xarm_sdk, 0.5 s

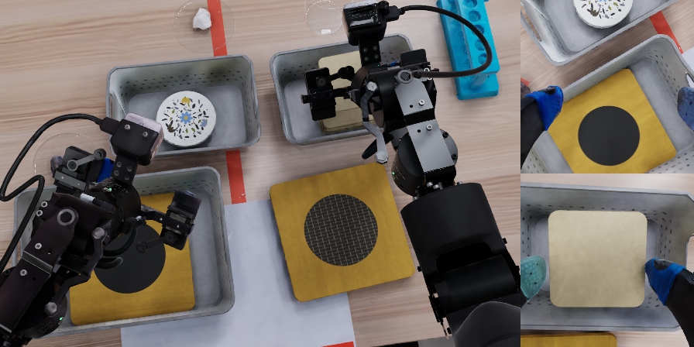R 417 -174 85, 51 2 -86, 7 -100 1, 79. L 306 103 111, 45 -27 -85, -52 -85 0, 94. Camera 51 5 903, 30 -4 -95, -14 -99 0
right.set_servo_cartesian([417.4, -174.2, 85.1, 179.3, -30.7, 4.1])
right.set_gripper_position(716)
left.set_servo_cartesian([305.8, 102.6, 111.0, -180.0, -31.6, -31.4])
left.set_gripper_position(844)

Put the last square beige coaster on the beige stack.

right.set_servo_cartesian([418.0, -170.7, 31.3, 179.4, -30.1, 4.5])
right.set_gripper_position(693)
left.set_servo_cartesian([306.1, 102.5, 111.1, -180.0, -31.6, -31.4])
left.set_gripper_position(850)
